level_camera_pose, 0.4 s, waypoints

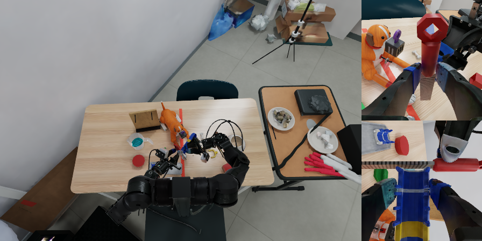R 9 1110 387, -95 25 -19, -28 -95 13, 38. L -32 1075 372, 62 21 76, 78 -29 -55, 17. Camera 1276, -1 89 46, 100 1 0
R502777347405525481472405513038 L492769343562521576578471445017

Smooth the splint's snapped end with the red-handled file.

R502777347405525481472405513000 L492769342562521575577470444000
